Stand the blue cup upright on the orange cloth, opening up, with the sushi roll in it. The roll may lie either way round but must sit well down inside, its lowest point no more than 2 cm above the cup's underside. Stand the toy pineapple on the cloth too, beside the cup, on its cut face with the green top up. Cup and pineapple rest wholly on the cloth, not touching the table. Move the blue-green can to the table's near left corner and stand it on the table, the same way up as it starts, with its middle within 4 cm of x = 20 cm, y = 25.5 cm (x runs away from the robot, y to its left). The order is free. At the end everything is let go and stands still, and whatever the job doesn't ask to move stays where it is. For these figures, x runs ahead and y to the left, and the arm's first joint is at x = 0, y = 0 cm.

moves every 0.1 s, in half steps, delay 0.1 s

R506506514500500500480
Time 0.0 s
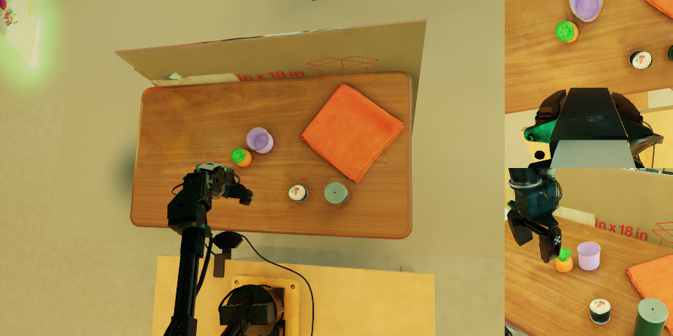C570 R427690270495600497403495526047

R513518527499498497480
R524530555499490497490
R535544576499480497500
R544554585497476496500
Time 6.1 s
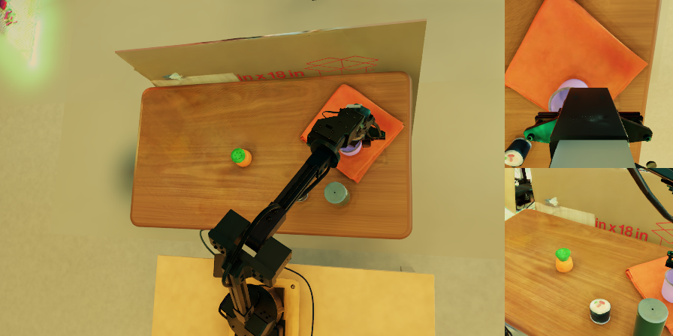C570 R484712296499600500400499509029

R497458501
R496426500
R493404496
R459402475506500496520
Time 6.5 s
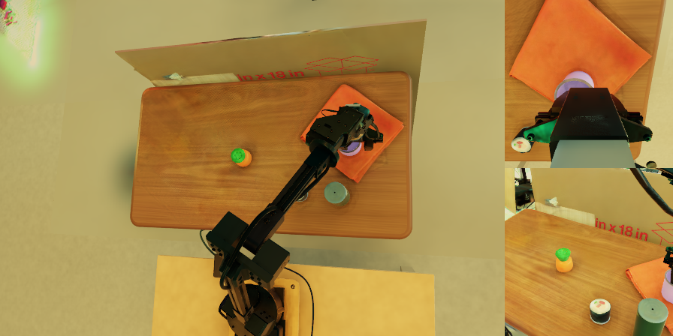C570 R482704294496600495400497509031

R425422449506502496520
R402458432504502497511
R392486430
R401516434
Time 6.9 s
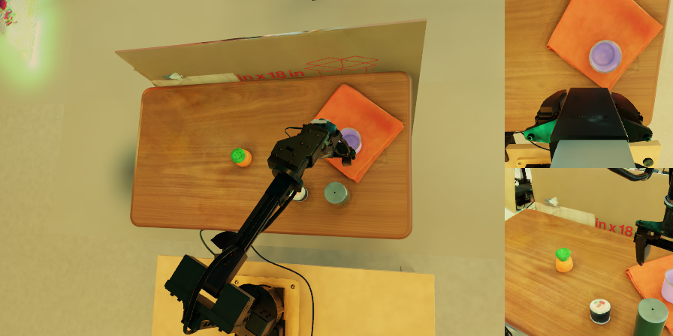C570 R464696280497600497401497511051

R412534444
R437548461
R459554475
R481546488
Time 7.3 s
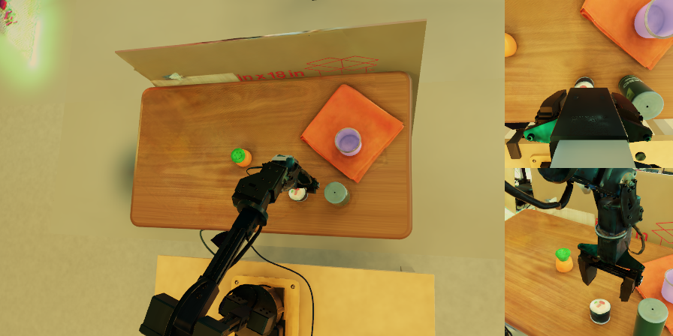C570 R453705273498600499401498510051

R494538495
R497520501
R498508499
hold
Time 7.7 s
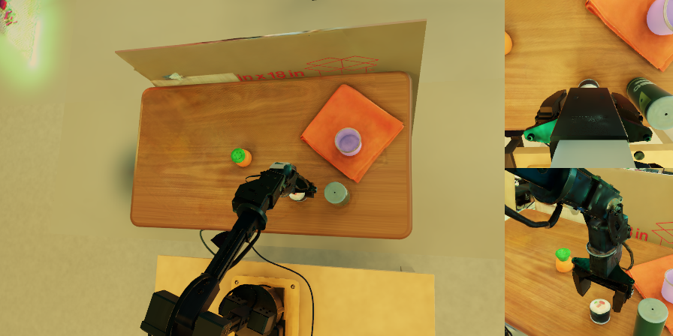C570 R453709273498600500400498509051

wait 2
R499514497
R499528497
R497530496
R499526497
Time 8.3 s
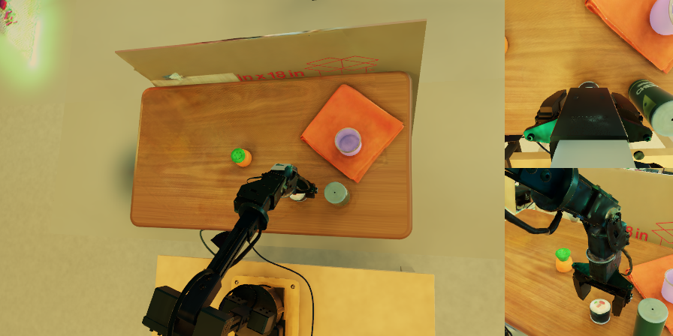C570 R453713273499600500400499510051

R500516500
R501510498
R500506500500502500495
R500504500500502500495
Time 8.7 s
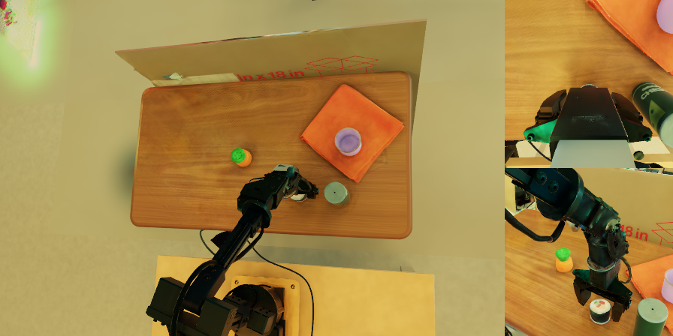C570 R453715273499600500401498510049

R500502500500500500492
R501500498500500500494
R501500498500500500460
R500500500500500500460
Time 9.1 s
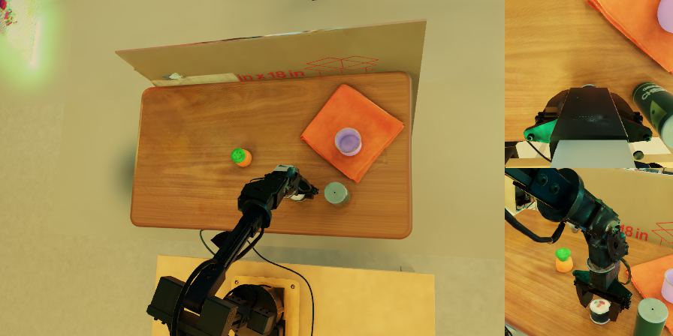C570 R453715273498600500401498510032

R500500500500500500469
R500500500500500500470
R500500500500500500470
R500500500500500500470
R500478500
R500458500
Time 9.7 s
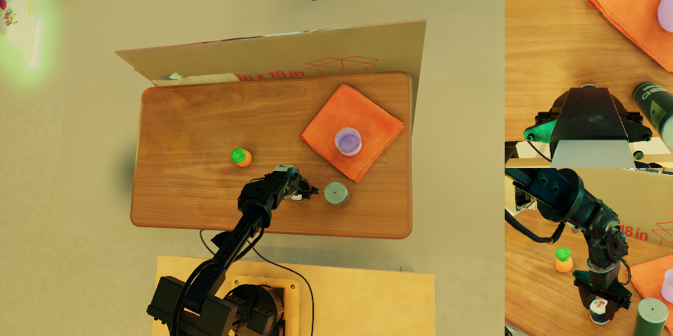C570 R452715272498600498401498510031

R515428514
R530404529
R561404558508500497490
R588416574506500496490
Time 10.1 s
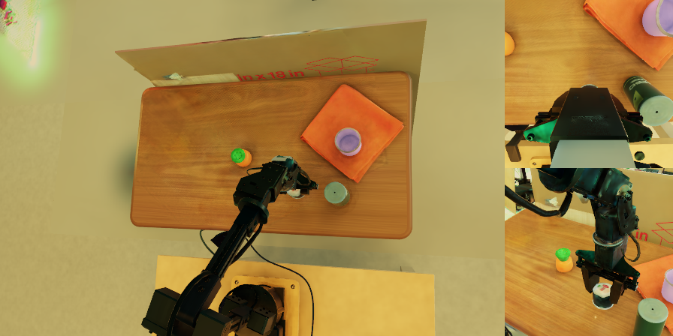C570 R457700277498600498400498509031

R598446581
R596478576
R579516560
R563544548
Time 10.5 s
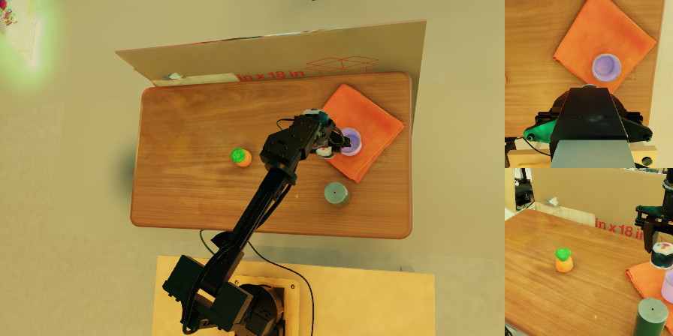C570 R476693294499600501401499510030

R534552522
R512546506
R504524502
R503506499
